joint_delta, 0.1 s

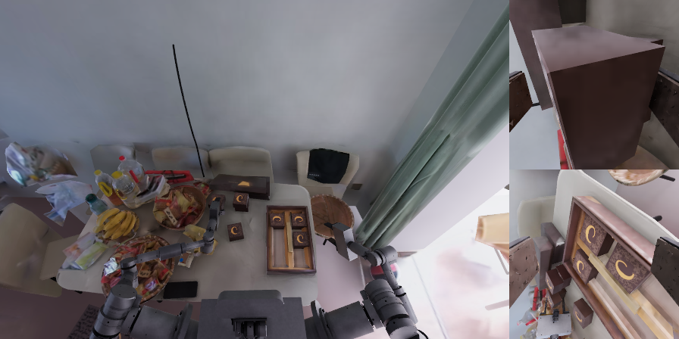R joints 75 -75 -69 -129 52 64 84, 413 -390 196, 71 28 -65, -60 -25 -76, 78. L joints 49 82 -29 -78 22 59 -3, 669 212 74, 90 -3 -43, -43 10 -90, 78. Camera -129 -16 1303, 66 0 -75, -2 -100 -1

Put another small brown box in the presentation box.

R504497497496495502505500 L493504499517494491499501
